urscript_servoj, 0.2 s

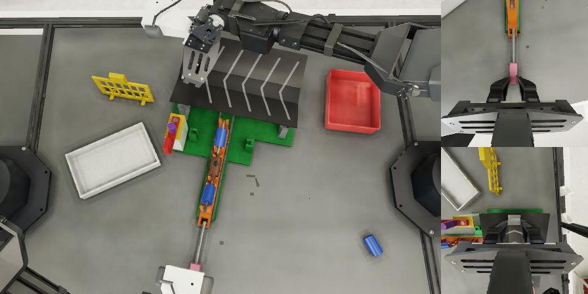R joints -27 38 -25 5 59 -17, 252 60 89, 7 33 -94, 98 -21 0, 32. L joints -38 35 -6 28 76 -126, -191 60 26, 49 -11 -87, -21 -98 1, 20. Camera -146 -1 780, 30 0 -95, -1 -100 0
servoj([-0.4651, 0.6673, -0.4309, 0.0831, 1.0347, -0.2967]) # right
rq_move(124) # right
servoj([-0.6634, 0.6101, -0.0998, 0.4907, 1.3264, -2.1950]) # left
rq_move(175) # left

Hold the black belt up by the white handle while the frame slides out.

servoj([-0.4609, 0.6896, -0.4262, 0.0785, 0.9956, -0.2950]) # right
rq_move(255) # right
servoj([-0.6565, 0.6277, -0.0925, 0.4892, 1.3163, -2.1965]) # left
rq_move(255) # left
